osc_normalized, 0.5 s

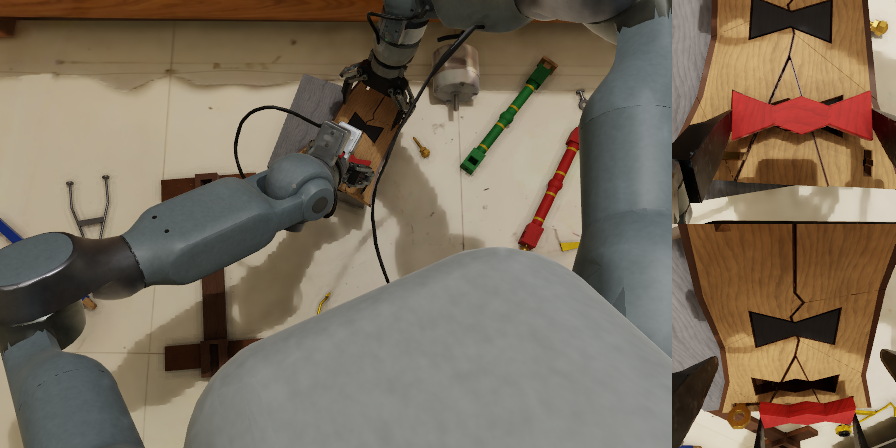R 470 -221 156, -22 32 -92, -82 -58 0, 101. L 412 -152 153, 31 -40 -86, -79 -61 1, 83. Camera 93 13 1203, 20 -9 -98, -41 -91 0

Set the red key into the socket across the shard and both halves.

[0.000, 0.000, 0.000, 0.000, 0.000, 0.000, -0.99, 0.046, 0.003, -0.049, 0.013, -0.006, -0.072, 0.17]
